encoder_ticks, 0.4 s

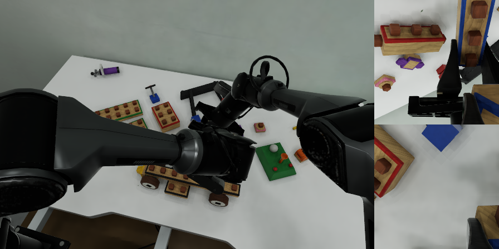R joints 29 137 -96 27 45 21, 395 -6 82, 2 37 -93, -22 -91 -37, 31. L joints -60 122 -81 52 55 107, 323 -26 170, 64 15 -75, 22 90 37, 31. Camera 21 -22 643, 56 12 -82, 21 -98 0
2379,3606,956,2360,2560,2289,31,1366,3433,1127,2639,2677,3266,31

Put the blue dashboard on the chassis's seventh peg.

2367,3603,936,2352,2587,2291,0,1349,3418,1150,2635,2686,3244,0
